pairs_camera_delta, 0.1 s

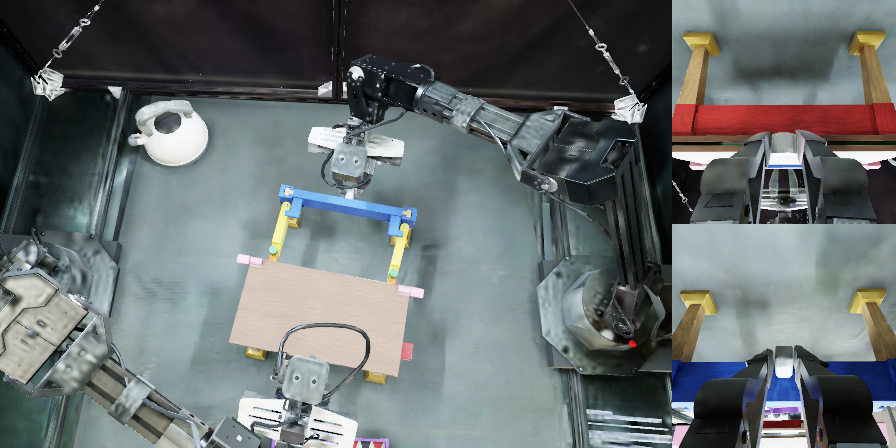R 25 -54 895, -10 77 64, 98 18 -7, 14. L -39 219 754, 13 -38 92, -98 -19 5, 20. Camera 924, 1 -35 -94

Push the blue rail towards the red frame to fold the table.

R: position x=+1 y=-12 z=+5 rotation rx=+0.1 ry=+0.1 rz=+0.6 grip=-14 | L: position x=-1 y=+3 z=+0 rotation rx=-0.2 ry=+0.1 rz=+0.6 grip=-20
